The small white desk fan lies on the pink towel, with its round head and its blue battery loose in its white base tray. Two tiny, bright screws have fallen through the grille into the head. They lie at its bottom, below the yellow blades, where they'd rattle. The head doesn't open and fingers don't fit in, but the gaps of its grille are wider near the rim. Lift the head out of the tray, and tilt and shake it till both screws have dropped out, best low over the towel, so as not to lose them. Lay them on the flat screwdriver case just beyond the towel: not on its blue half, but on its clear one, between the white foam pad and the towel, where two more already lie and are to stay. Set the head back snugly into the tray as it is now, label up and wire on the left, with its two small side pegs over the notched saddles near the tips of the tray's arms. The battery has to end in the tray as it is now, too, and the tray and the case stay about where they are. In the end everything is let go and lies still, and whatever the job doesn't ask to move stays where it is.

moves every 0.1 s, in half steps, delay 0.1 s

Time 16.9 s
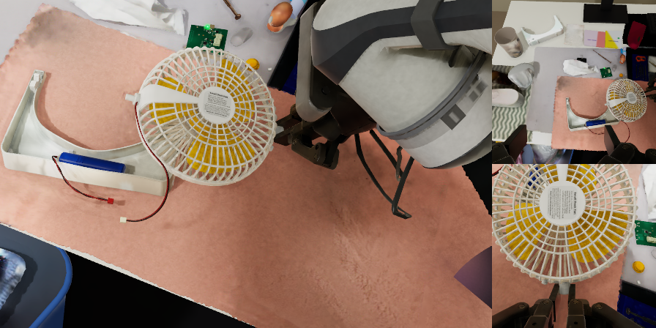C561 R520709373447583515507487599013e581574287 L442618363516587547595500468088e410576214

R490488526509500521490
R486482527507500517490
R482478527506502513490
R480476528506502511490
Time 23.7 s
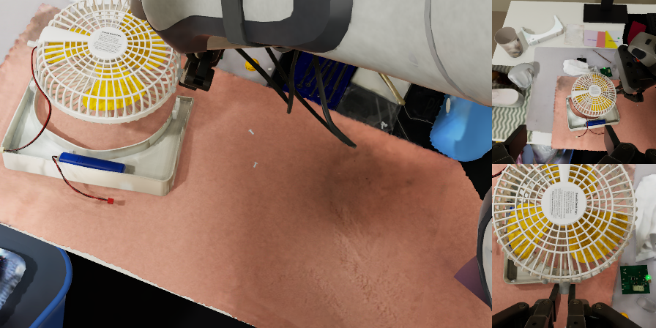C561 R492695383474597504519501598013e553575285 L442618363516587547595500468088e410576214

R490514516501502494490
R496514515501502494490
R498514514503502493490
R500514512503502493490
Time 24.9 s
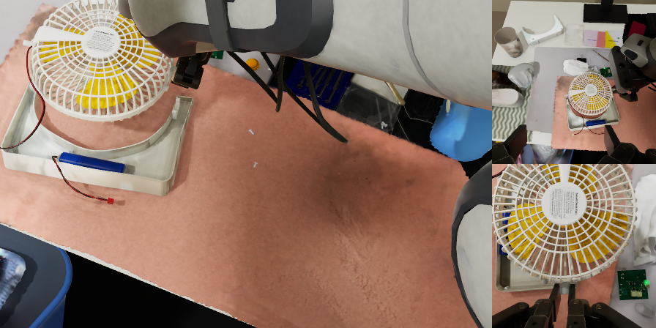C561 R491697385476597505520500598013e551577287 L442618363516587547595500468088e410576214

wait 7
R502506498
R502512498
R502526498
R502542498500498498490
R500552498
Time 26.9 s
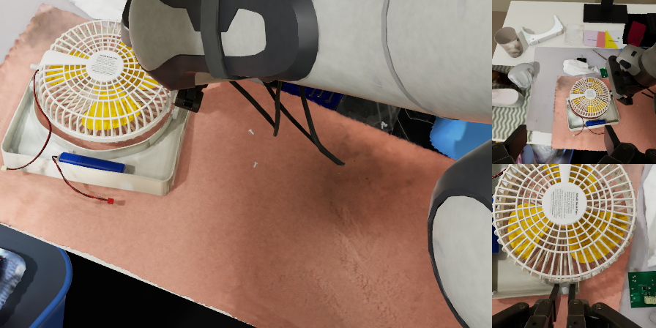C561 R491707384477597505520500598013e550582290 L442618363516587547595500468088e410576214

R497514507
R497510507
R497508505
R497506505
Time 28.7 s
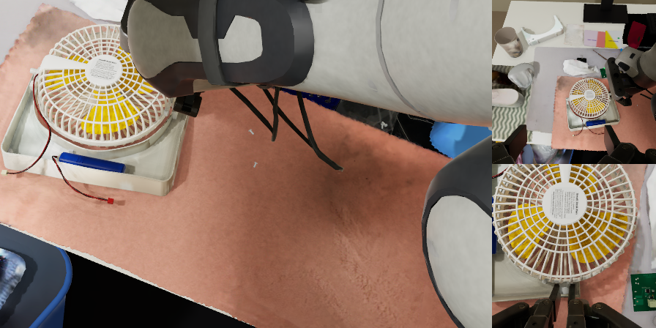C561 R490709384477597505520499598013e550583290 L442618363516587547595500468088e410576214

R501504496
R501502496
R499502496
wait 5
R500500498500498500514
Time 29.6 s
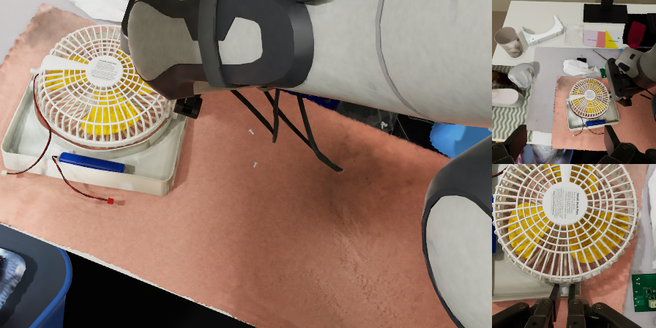C561 R490709384477597505519499598013e550583290 L442618363516587547595500468088e410576214

R500500498500498500510
R500500498500500500510
hold
R501496504
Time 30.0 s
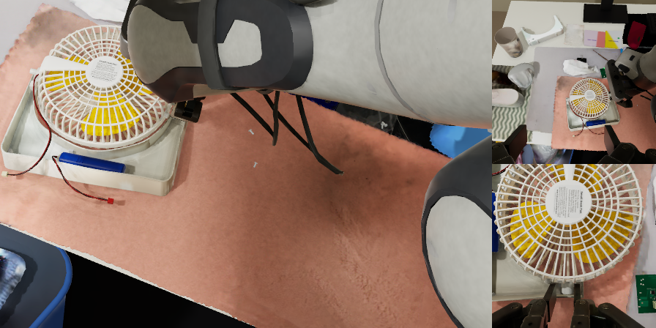C561 R490710383477597504519500598023e550583290 L442618363516587547595500468088e410576214

R501494508
R501494508
R501494508
R501494506
R501494504
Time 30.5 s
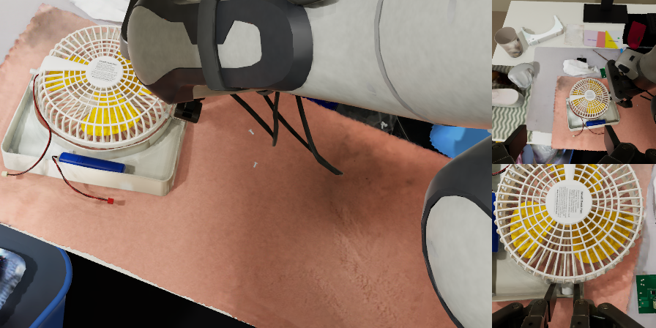C561 R490710383477597505519499598023e550583290 L442618363516587547595500468088e410576214

R501494504
R503490504
R506486501
R515474495
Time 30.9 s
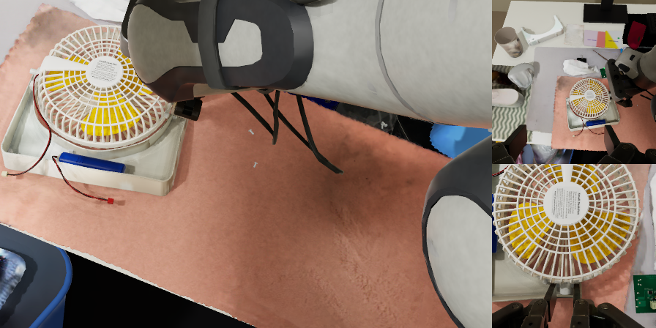C561 R490709384477597506519499598023e550582290 L442618363516587547595500468088e410576214

R527464492
R540462483495508497500
R552462471493514495500
R557474462490524489500
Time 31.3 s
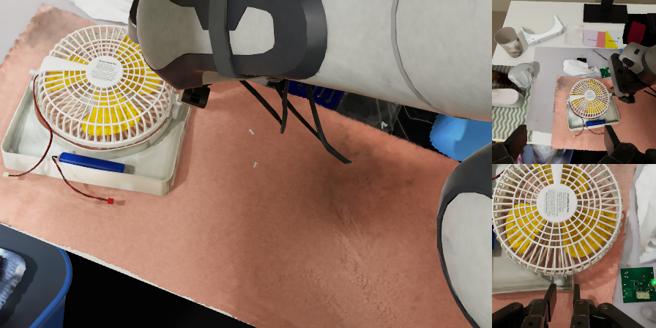C561 R493705386477597507521498598023e551580289 L442618363516587547595500468088e410576214

R560486458488534486500
R556496456487540484500
R552502459487542480500
R546504460489544480500
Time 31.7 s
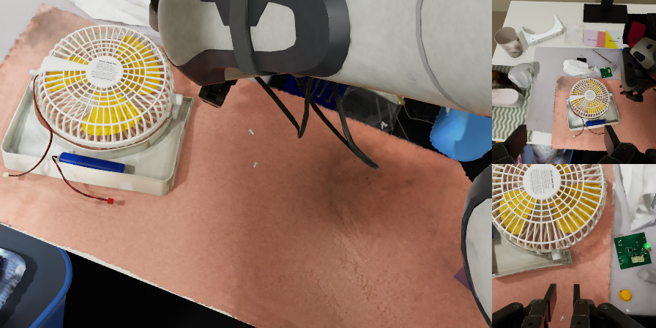C561 R501703383482598506537501593023e552577286 L442618363516587547595500468088e410576214

R544502462489544480500
R533500468491530483500
R531498469491528485500
R532498470491526485500
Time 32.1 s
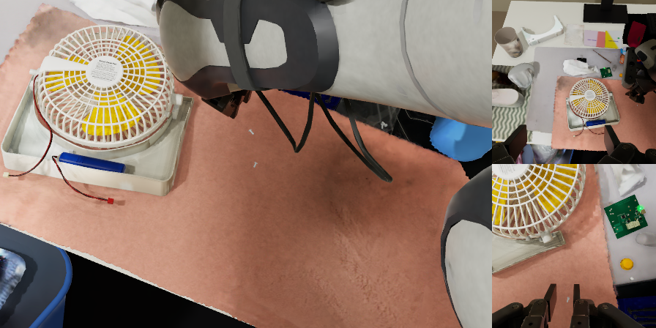C561 R507704380491600504556502583023e550575284 L442618363516587547595500468088e410576214

R532500472491526485500
R524498476494518489500
R520500476494516491500
R518502477496514490500
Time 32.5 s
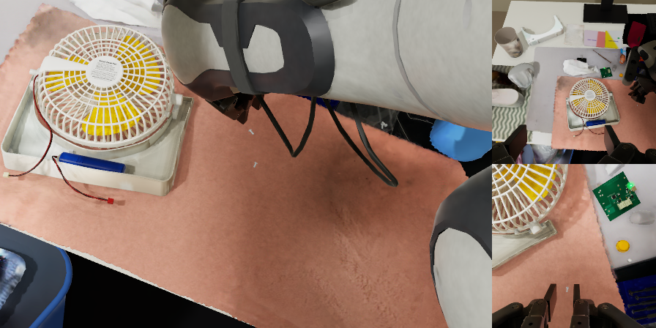C561 R509705379495600502564502577023e549575284 L442618363516587547595500468088e410576214

R520504476494516489500
R516506477496512490500
R513508480496508490500
R509506482497506492500
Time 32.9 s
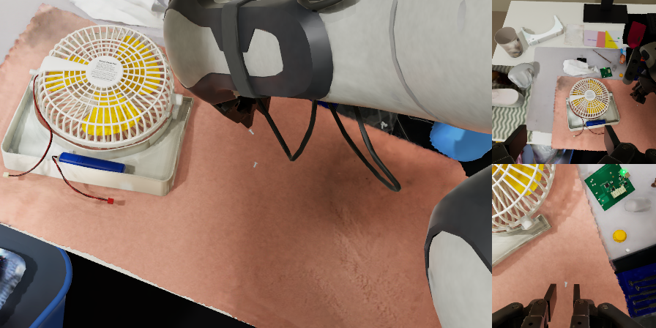C561 R511706378497600501569501572023e548575284 L442618363516587547595500468088e410576214

R508504485497504492500
R508504487497502494500
R508502489499502494500
R506502489499502494500
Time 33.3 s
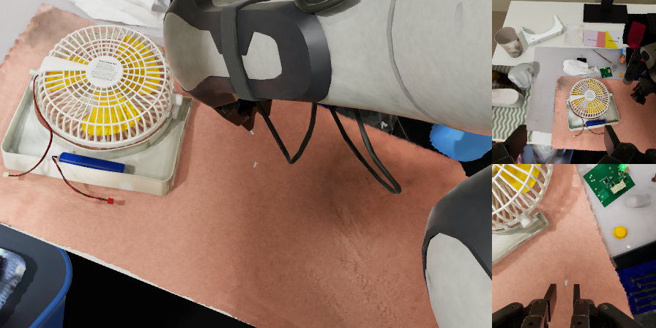C561 R512706378498600501570501571023e548575284 L442618363516587547595500468088e410576214

R506502489
R504502487
R503500491
R501498494
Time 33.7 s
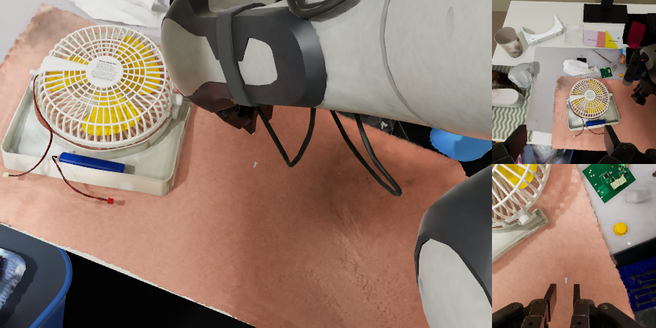C561 R512707377500600500571500571023e547575283 L442618363516587547595500468088e410576214

R502496498
R502496500
R502496500
R502496498
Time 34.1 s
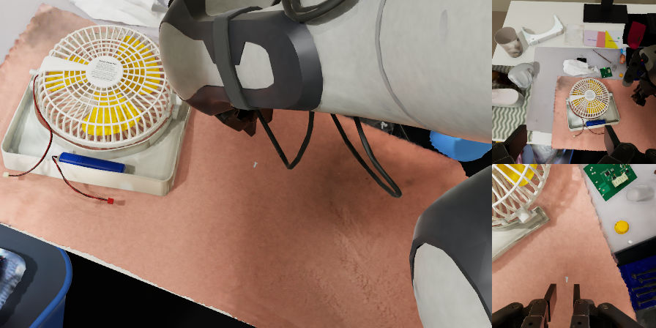C561 R512707376500600500571500571023e547575283 L442618363516587547595500468088e410576214

hold
hold
hold
hold
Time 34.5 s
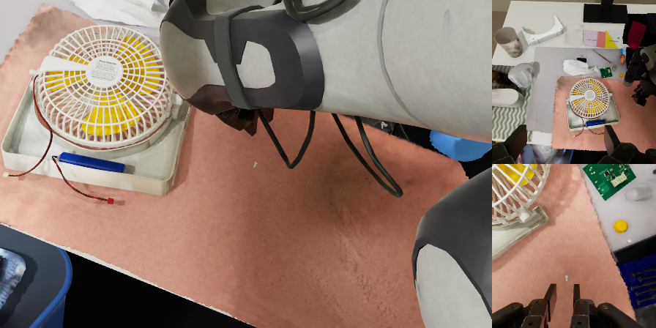C561 R512707376500600500571500571023e547575283 L442618363516587547595500468088e410576214

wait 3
R498506502
R497512505
R495522507500502500500
R491534510500504500500
R490542512
R488548514500504502500
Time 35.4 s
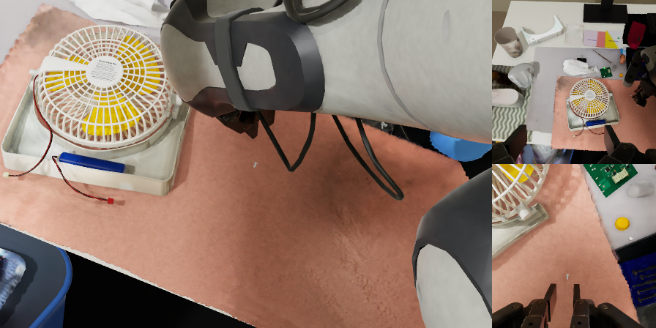C561 R513708375501600499572500570023e547575283 L442618363516587547595500468088e410576214

R487544518
R485538523
R484530523
R484524525
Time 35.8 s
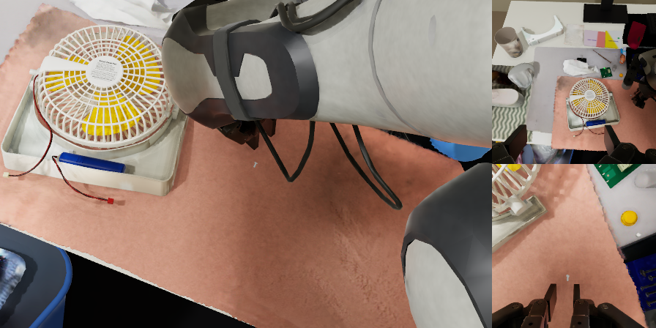C561 R513712374502600498572500569023e546577284 L442618363516587547595500468088e410576214

R484520525
R484518525
R484518525
R484518525
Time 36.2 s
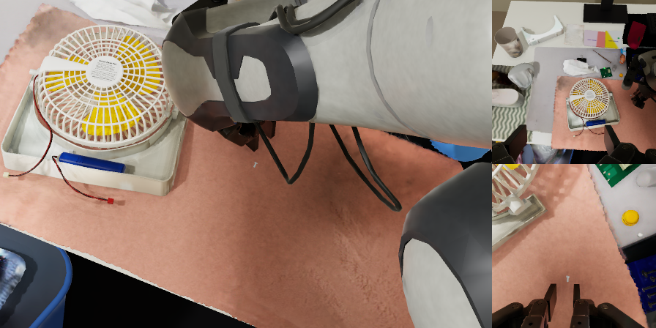C561 R513712374501600499572500569023e546577284 L442618363516587547595500468088e410576214

R485516523
R490514516
R495508509500502502478
R498504502498502502478
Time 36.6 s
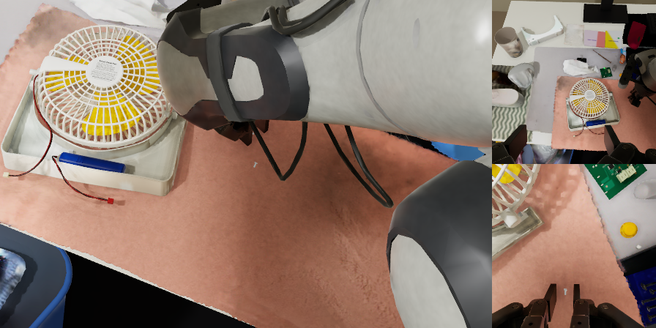C561 R511714377501600500572499569023e545579286 L442618363516587547595500468088e410576214

R500504498498502500478
R501504496498502500495
R501504494
R501504494
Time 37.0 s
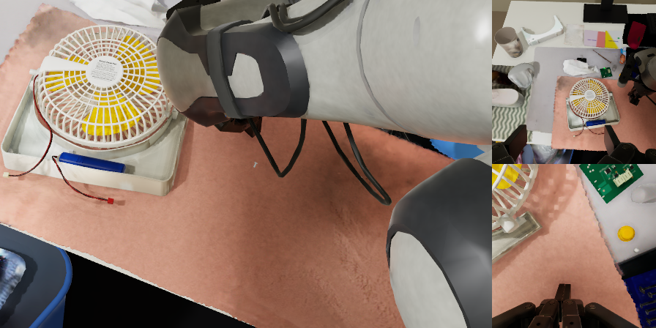C561 R511714378500600500573500569003e545580286 L442618363516587547595500468088e410576214

R501504494
R501504494
R501504494
R501504494
R501504494
R501500494
R501496494
R501486494
R501474494
R501464494
R501454496
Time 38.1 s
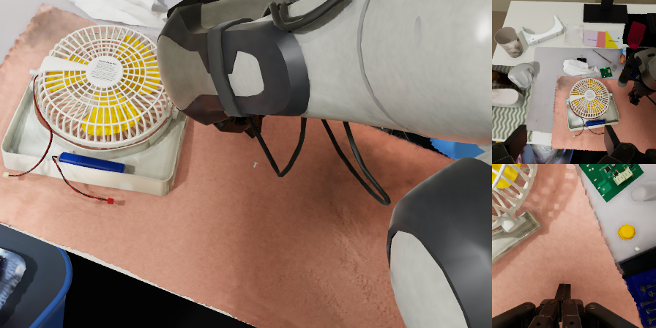C561 R511714378500600499573500568003e545580286 L442618363516587547595500468088e410576214

R500450498
R500446500
R500448502
R500452502
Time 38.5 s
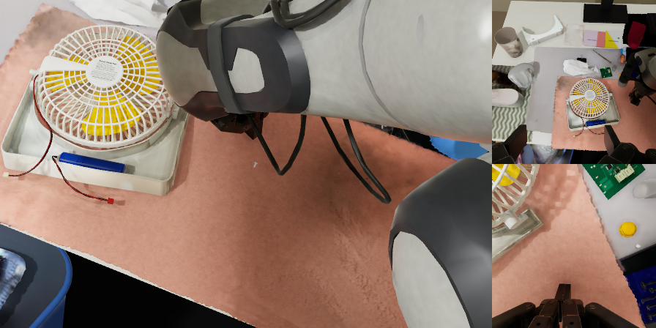C561 R511713377500600498573501568003e546579286 L442618363516587547595500468088e410576214

R500456502
R500460502
R500464500
R502474498
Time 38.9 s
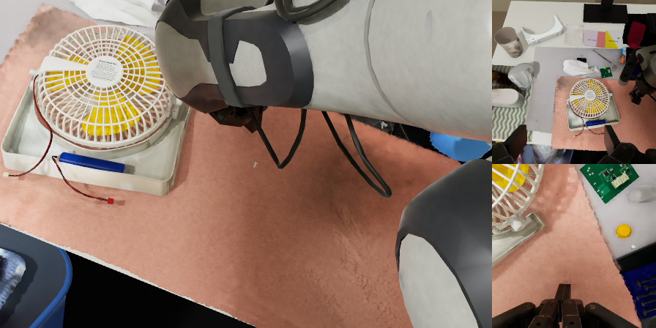C561 R511710378500600499573501568003e546578285 L442618363516587547595500468088e410576214

R503488495
R505500493
R505508493
R504508497
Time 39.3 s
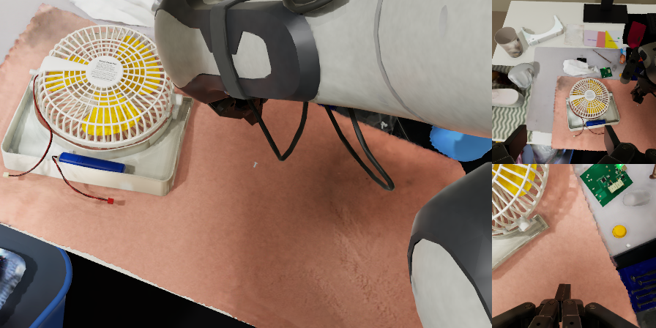C561 R511707377500600499573501568003e547576284 L442618363516587547595500468088e410576214

R502504502
R501500506
R499500508
R499500508
R501500506
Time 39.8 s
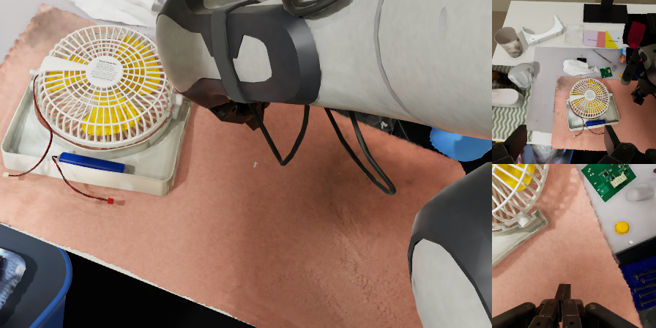C561 R511707377500600499573501568003e547576284 L442618363516587547595500468088e410576214

R501500504
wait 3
R513502506500502500498
R524502510500508500498
R550500518500518500498
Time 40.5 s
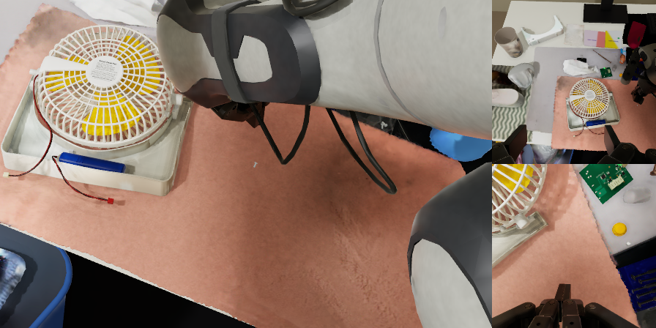C561 R512707378500600500573500568003e547576284 L442618363516587547595500468088e410576214

R569500527500526500498
R562502522500524502498
R569502525499528504498
R571502525499532504498
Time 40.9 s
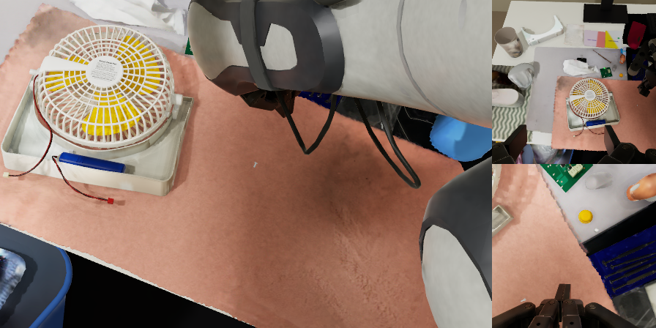C561 R523707382503600501580498560003e549576285 L442618363516587547595500468088e410576214

R578502528499536506498
R554502522497528507498
R554508522497528509498
R555514525497530509498
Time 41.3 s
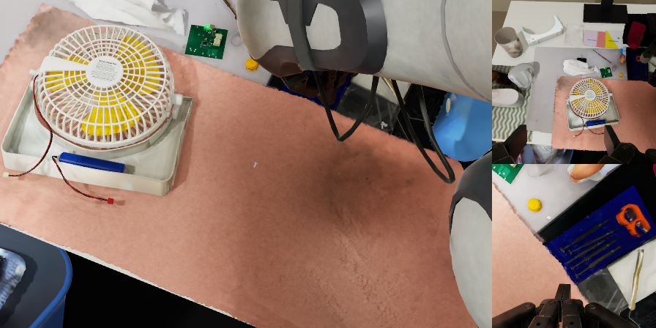C561 R535706385503600501588497548003e552576286 L442618363516587547595500468088e410576214

R547516525497528509498
R540528524497524507498
R530538523499522506498
R512544522499516506498
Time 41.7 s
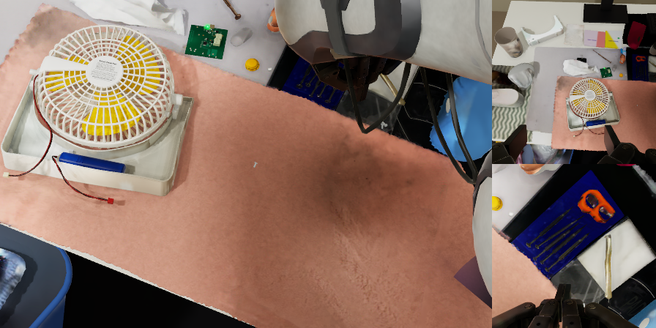C561 R544707387503600500592497539003e555576287 L442618363516587547595500468088e410576214

R499546520499512506498
R491536520499508508498
R489528520499506508498
R489518518499506508498
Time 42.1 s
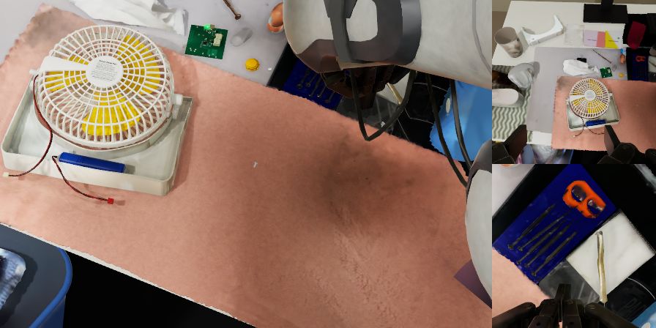C561 R546712387504600500594496535003e555579289 L442618363516587547595500468088e410576214

R489512518499504508498
R489510518499504508498
R488510516499504508498
R490512514499504506514
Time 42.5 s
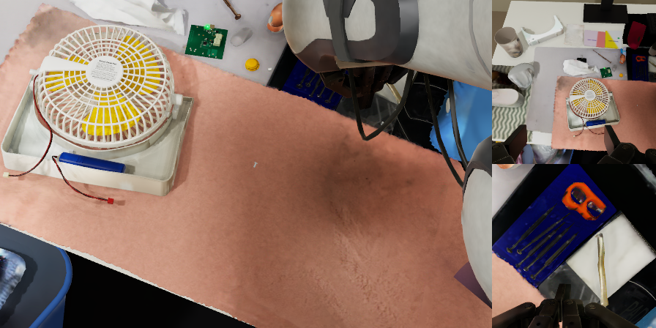C561 R545712388503600501594497534003e555579289 L442618363516587547595500468088e410576214

R491510510499502504511
R494508503498500502511
R496502499
R497500496
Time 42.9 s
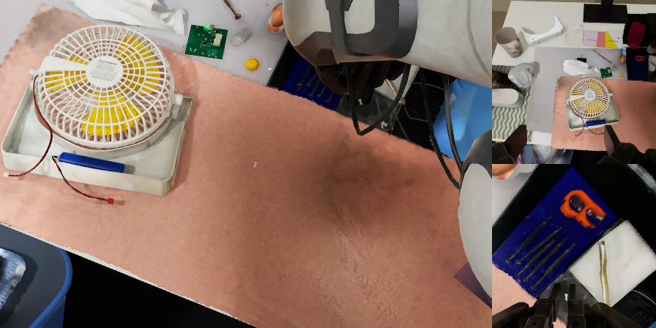C561 R544714390501600501595499532013e555581291 L442618363516587547595500468088e410576214

R499498494
R501498494
R501498494
R501498496
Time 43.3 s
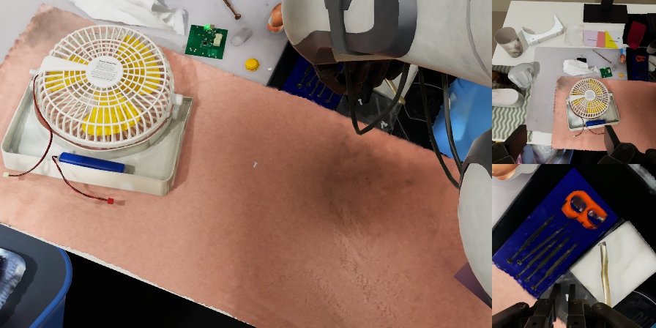C561 R544714390501600500595499532013e555581291 L442618363516587547595500468088e410576214

R501498496
R501492496
R502486498
R497470494
R492456491500504500500
R474446478500512500505
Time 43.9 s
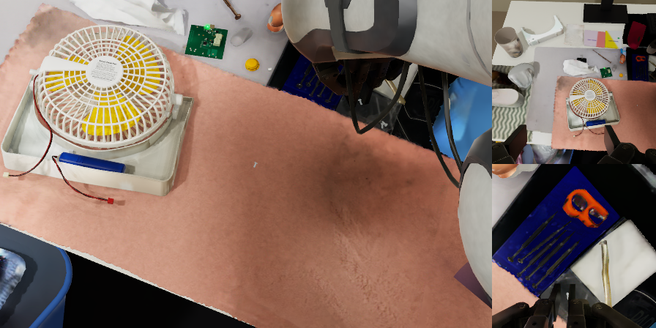C561 R544713390500600500595500533013e555581291 L442618363516587547595500468088e410576214

R458440464500520500505
R438452445502528500505
R428464429502534498500
R435478428502532498500
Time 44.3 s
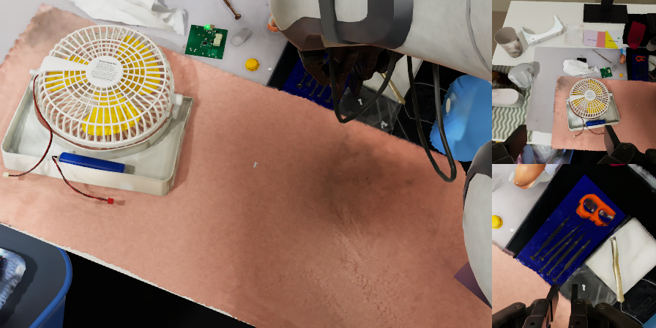C561 R536707386499600499597501523019e553577287 L442618363516587547595500468088e410576214

R437482427502534498500
R442484430504536497500
R451484439506536497500
R454484441508534497500
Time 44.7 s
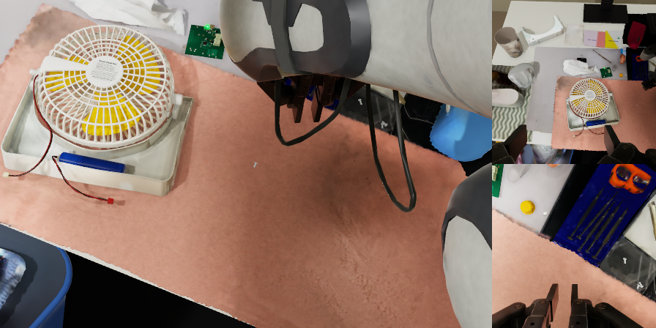C561 R525707377499600497600501508019e549573282 L442618363516587547595500468088e410576214

R457484446508532497500
R464486451506530497500
R471486456506526497500
R485486472506518499500
